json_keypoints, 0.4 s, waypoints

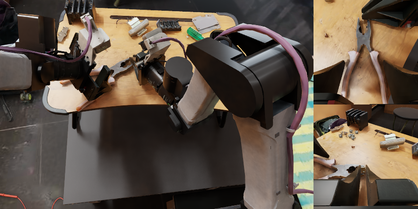R 452 -30 37, 88 48 -6, 48 -88 -1, 10. L 410 66 22, 39 -71 -58, -88 -48 0, 87. Camera 56 6 541, 43 -14 -89, -15 -99 9
{"right": {"points": [346.7, -87.3, 43.9, 444.6, -16.6, 37.4, 459.0, -42.8, 37.2]}, "left": {"points": [362.7, 151.7, 91.8, 362.7, 40.7, 21.5, 456.6, 92.0, 21.9]}}

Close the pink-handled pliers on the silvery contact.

{"right": {"points": [346.8, -87.7, 42.9, 446.9, -21.3, 34.2, 456.5, -38.9, 34.1]}, "left": {"points": [362.7, 151.6, 91.9, 370.8, 44.7, 21.8, 449.3, 87.8, 22.3]}}
